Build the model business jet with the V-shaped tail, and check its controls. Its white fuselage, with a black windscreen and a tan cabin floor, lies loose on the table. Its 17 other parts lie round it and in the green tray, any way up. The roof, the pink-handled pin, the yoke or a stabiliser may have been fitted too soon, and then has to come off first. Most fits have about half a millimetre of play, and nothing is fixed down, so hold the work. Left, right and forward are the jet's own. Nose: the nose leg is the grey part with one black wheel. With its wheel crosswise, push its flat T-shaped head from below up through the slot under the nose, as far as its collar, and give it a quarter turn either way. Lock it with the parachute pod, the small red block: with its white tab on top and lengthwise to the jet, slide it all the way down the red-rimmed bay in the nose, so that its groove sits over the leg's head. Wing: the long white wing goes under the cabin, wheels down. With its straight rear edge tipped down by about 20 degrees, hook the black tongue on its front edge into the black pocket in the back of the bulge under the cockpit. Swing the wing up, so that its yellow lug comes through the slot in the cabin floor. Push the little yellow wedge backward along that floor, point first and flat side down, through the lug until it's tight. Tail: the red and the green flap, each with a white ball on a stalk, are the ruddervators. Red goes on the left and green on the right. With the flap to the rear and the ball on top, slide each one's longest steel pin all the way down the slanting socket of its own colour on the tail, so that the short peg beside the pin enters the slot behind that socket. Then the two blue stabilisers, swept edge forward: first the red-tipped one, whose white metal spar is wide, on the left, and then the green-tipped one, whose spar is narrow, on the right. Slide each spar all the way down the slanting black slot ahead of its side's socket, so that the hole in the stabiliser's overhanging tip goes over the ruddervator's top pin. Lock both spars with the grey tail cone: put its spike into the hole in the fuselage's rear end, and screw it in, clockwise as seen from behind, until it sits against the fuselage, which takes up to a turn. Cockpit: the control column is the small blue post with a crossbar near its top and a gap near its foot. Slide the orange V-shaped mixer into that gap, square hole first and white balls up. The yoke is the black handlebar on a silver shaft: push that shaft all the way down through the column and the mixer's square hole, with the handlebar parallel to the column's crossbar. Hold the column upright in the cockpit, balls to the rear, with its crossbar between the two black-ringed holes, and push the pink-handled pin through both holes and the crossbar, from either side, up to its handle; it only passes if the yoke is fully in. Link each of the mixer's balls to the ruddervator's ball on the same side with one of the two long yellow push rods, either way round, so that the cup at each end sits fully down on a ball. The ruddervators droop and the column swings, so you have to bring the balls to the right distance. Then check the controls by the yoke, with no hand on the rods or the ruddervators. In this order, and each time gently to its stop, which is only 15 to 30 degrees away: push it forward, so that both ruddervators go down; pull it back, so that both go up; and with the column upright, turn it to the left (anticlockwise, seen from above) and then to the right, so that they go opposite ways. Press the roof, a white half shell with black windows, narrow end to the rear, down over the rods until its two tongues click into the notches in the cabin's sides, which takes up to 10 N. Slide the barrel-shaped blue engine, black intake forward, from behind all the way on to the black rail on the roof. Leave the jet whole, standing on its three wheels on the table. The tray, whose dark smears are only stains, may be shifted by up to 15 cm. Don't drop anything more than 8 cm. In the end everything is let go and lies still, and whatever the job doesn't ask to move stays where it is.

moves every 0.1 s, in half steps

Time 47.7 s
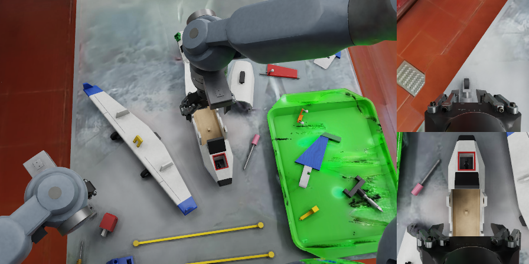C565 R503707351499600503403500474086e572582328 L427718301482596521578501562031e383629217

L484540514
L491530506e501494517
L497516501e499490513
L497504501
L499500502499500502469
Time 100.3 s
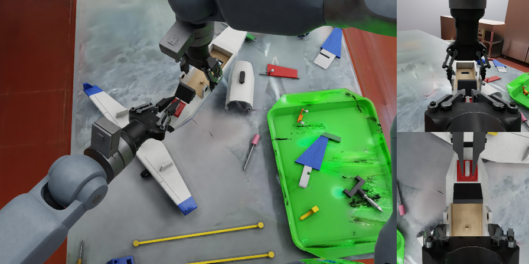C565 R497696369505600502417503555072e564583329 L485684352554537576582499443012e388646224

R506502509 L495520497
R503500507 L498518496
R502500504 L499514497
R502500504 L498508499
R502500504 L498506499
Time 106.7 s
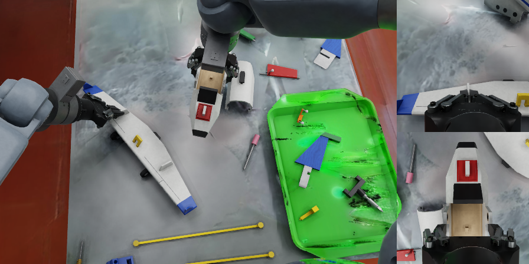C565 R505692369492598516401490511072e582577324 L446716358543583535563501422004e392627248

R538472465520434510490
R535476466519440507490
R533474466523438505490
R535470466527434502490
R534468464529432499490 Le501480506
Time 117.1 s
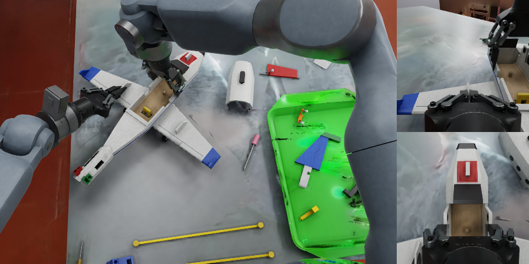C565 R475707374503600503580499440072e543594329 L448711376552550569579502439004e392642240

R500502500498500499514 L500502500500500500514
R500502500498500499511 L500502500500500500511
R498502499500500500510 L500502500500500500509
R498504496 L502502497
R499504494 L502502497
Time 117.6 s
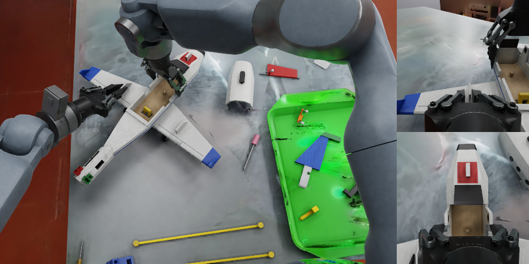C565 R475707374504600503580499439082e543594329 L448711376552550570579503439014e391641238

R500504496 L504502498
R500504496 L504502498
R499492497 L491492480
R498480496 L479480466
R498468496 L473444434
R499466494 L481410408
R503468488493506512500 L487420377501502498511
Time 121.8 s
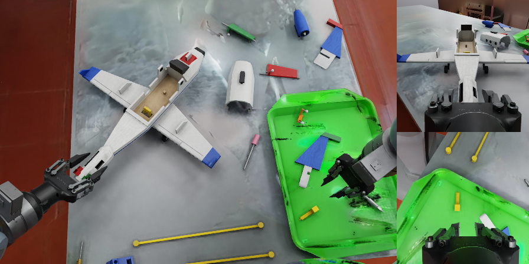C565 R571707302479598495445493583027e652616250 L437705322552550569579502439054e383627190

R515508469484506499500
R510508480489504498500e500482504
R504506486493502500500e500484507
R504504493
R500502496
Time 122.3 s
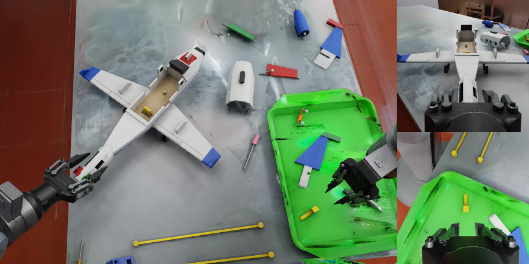C565 R572708299479597489447498585027e652614250 L437705322552550569579502439054e383627190

R500500496
R501502494
R501502494
R501502494
R500502496
R500502496
R500502496
R500502496
R500502496
R500500496
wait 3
R483516489
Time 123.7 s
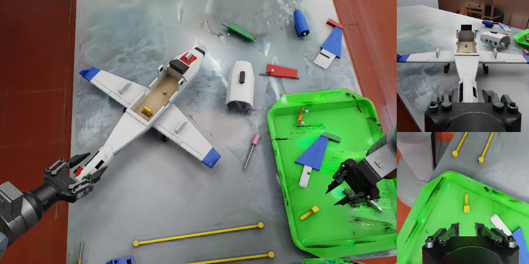C565 R572709299479597489447498585027e652614250 L437705322552550569579502439054e383627190

R468532483
R464542475500500500500
R467546477
R479538480
R490528489
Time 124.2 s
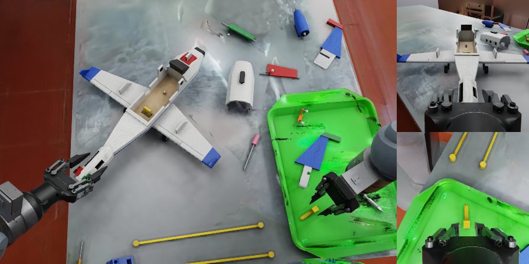C565 R565718295479597489447498585027e652612258 L437705322552550569579502439054e383627190

R498514496
R502506501
R501502503501502498473
R501502503501502498473
R500500500500500500482
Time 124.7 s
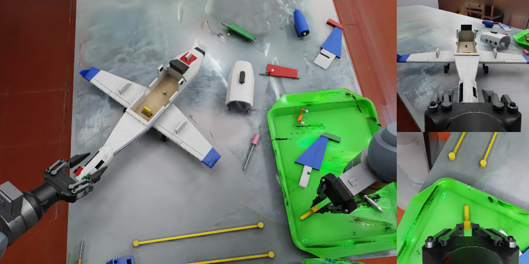C565 R565719295479597490448498585012e651612259 L437705322552550569579502439054e383627190

R498500499500500500489
R498500499500500500489
R498500499500500500489
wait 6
R500478500
R500456500
R490412524502498501490
R480380544502496501490
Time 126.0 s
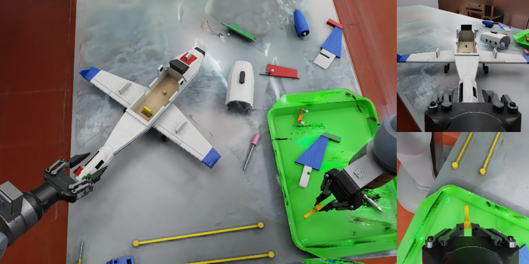C565 R564707295480597487447501585012e651613260 L437705322552550569579502439054e383627190

R442412575506492501490
R411460586506488501490
R403482588503488499490
R404484591503490499490
R402484590502490501490
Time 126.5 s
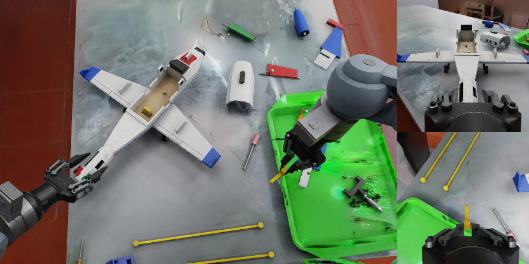C565 R539697316481597486437499578012e636611295 L437705322552550569579502439054e383627190

R402482590500490500490
R403482593503492499490
R400482593503492499490
R399482590502490501490
R399482590502490501490
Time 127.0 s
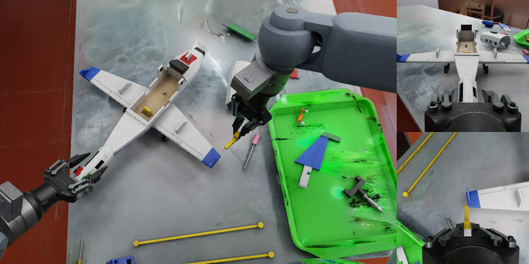C565 R516694334482597485430499572012e613607318 L437705322552550569579502439054e383627190

R402484590500492500490e384468565
R399482590500492500490e378464556
R404480598503492499490
R402480594502492501490
R400482593502492501490
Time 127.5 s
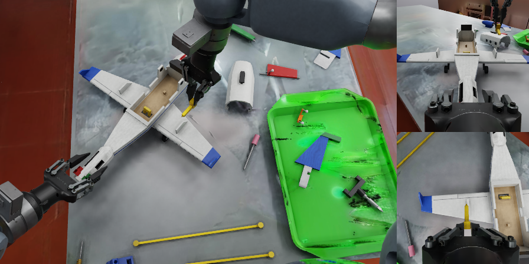C565 R490690354485597482423499564012e583603331 L437705322552550569579502439054e383627190

R401482592502492501490e359486519
R409514575502494501490e367498509
R424546566503496499490
R459564531
R486564508
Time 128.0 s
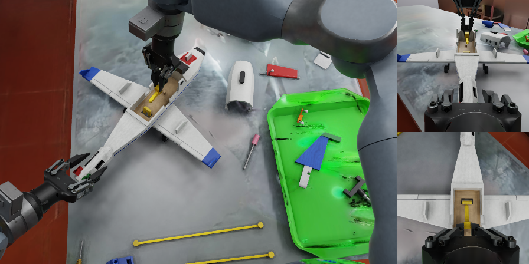C565 R471698366485597482419499559012e556606333 L437705322552550569579502439054e383627190

R501534506
R501510503e496496500
R500496504e497488498
R501494506
R500494504
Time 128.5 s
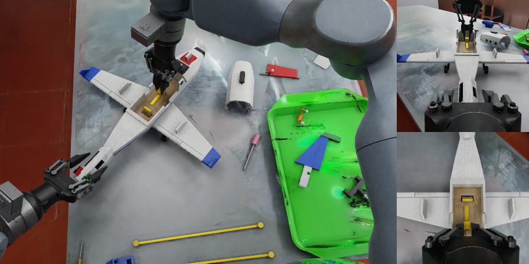C565 R472701366485597482420499560012e555607333 L437705322552550569579502439054e383627191

R498496503
R500496504
R501496503
R500496504
R500496504
R500496504
R501496503
R501496503
R501496503
R501496503
R501496503 L511500516
L524502534
R499506502 L534502547
R498512503 L531506552
R499512502 L522508540
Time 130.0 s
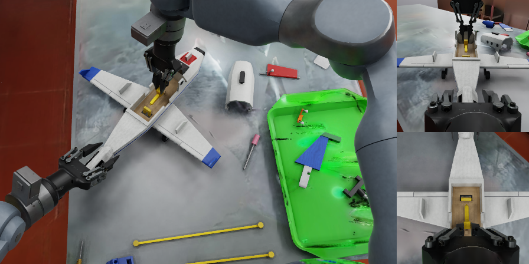C565 R471702367485597482420499560012e555607333 L444707330552550569579502439054e383631198

R500508500 L512508526
Re497488498 L502506513
Re497488498 L501502506
hold
hold
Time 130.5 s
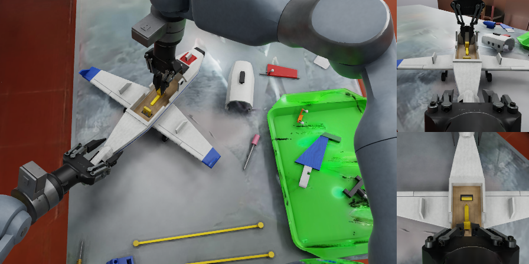C565 R472703366485597482420499560012e554606333 L445708332552550569579502439054e383633200

hold
L499500502499500502473
L499500502499500502473
L501498503500502500481
L501496503502502501489
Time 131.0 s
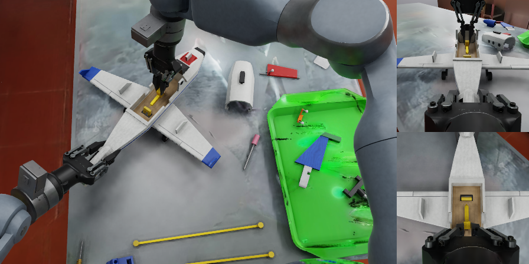C565 R471703366485597482420499560012e554606333 L445709332552551569579502439039e383633201

L501496503502500501489
L502496501500500500489
hold
hold
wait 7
R498504499502502501490
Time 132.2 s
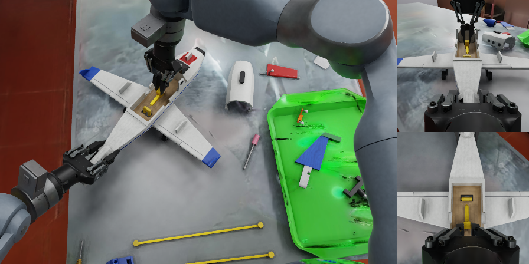C565 R471703367485597482420498560012e554607333 L445709333552552568579502439039e383633201

R498510499
R500516496
R502518497
R500516493
R496512491
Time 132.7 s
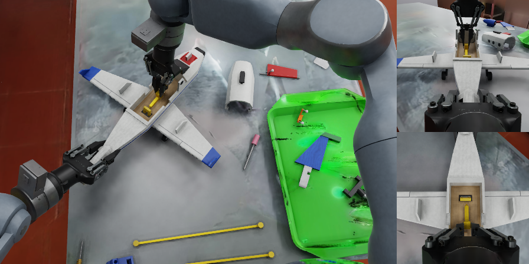C565 R470705366484597483420497560012e554607333 L445709332552552569579502439039e383633201

R494508487
R493506484
R492504483
R492502483
R490502482
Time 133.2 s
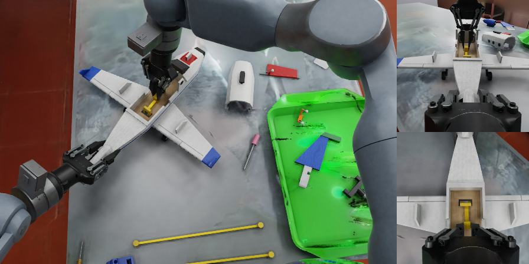C565 R469706364484597483421498561012e553607333 L445708332552552568579502439039e383633201

R488502481
R488502481e492490497
R486500477e492490497
R482500472
R480502468
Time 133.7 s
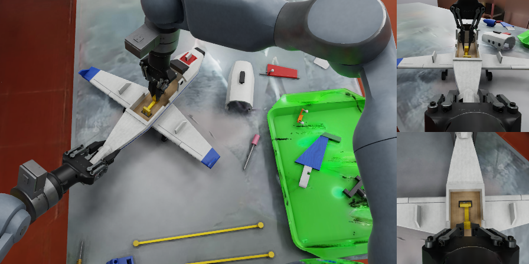C565 R468706364485598485421498562012e553606333 L444708332551552568579502439039e383633201

R476502466
R474500463495496504490
R475500464495496504490
R477502465493496503490 L503500502
R477502465493496503490 L503500502
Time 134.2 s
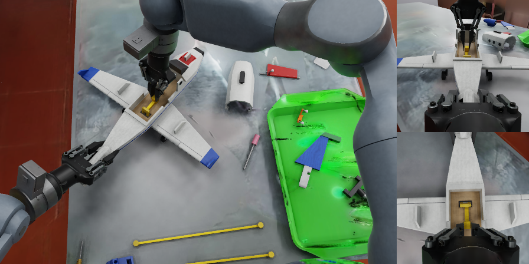C565 R468706363485598486422498563012e553605333 L444709332551552569579502439039e383633200

R477502465493496503490 L503500502
R477502465493496503490 L503500502
R477500465493496503490 L503500502
R477500465493496503490 L505500503
R477502465495496504490 L505500503
R477502465495494504490 L503500502
R477502465493494503490 L503500502
R477502465493494503490 L506500501
R477502465493496503490 L506500501
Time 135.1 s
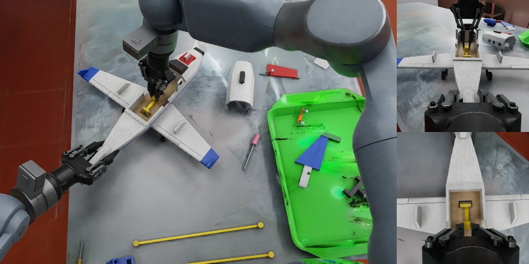C565 R468706363486598486422498563012e553605333 L444709332551552569579502439039e383633200

R477502465495496504490 L505500503
R500500500500500500490 L505500503
L506500501
R498500496 L504500500
R494500494 L502500501
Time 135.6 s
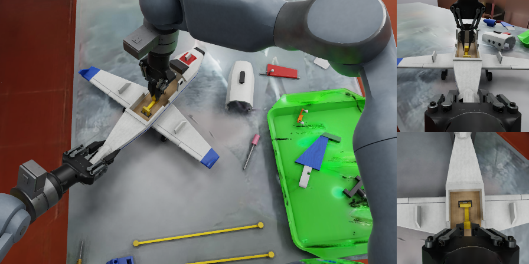C565 R468706364486598486422498563012e553605333 L444709332551552569579502439039e383633201

R494500494
R498500496497498501490
R499502497496496502490
R503502499493496503490
R504504500492496505490
R503502499
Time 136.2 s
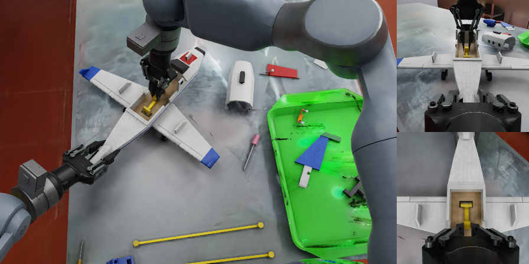C565 R469706364484597482420498560012e552607333 L445708333552551569579502439039e383633201

hold
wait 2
R498500496
R494500494
R494500494500500500514
R496500495500498500511
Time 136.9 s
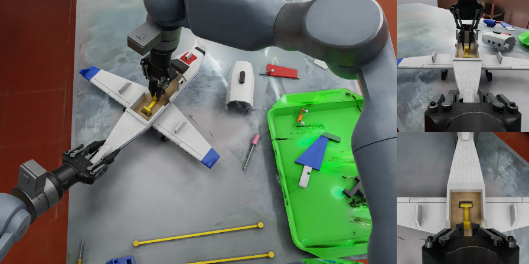C565 R468706363484597482420498560016e552607333 L445708333552551569579502439039e383633201

R496500495500498500509
hold
hold
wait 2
R505478503
R508456510
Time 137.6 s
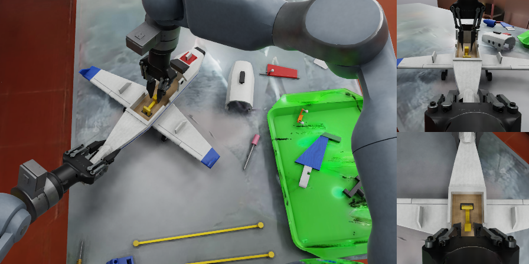C565 R468703363485597481419499559021e553606333 L445708333552551569579502439039e383633201

R518444528
R530450542
R531468541502504501505
R524482534502504501505
R512494515
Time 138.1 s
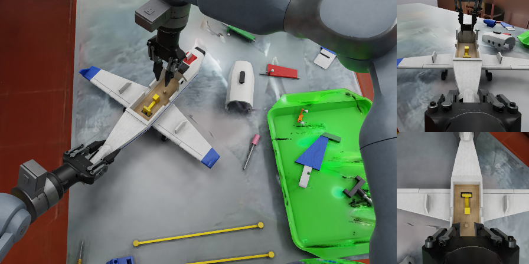C565 R474695370484597482420498560025e555602333 L445708333552551569579502439039e383633201

R504496509e497490498
R502498504e497490498
R503498507
hold
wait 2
R490516489500502500500
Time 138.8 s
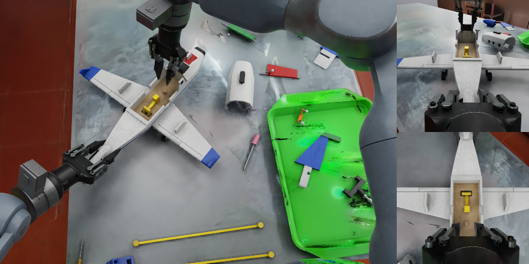C565 R474695370484597482420498561026e555602333 L445708333552551569579502439039e383633201

R479530477
R475546464498502499500
R478554463
R489544477
R495534485
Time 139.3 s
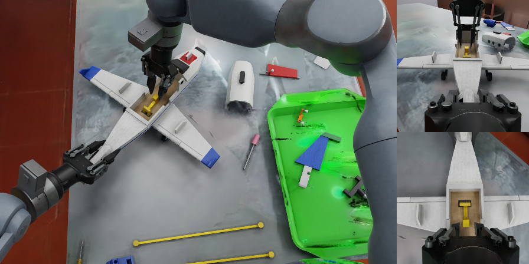C565 R469704364483597482421498561026e553605333 L445708333552551569579502439039e383633201

R500516496
R501508498
R501504498500500500474
R501502498500500500474
R503502499500500500483
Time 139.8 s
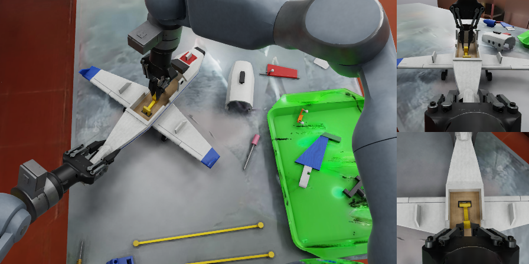C565 R468705364483597482421498561012e552605333 L445708333552551569579502439039e383633201

R503502499500502500489
R503502499500502500489
R501502498501500498489
hold
hold
R503502499
R503502499
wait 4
R507502504
R511504509
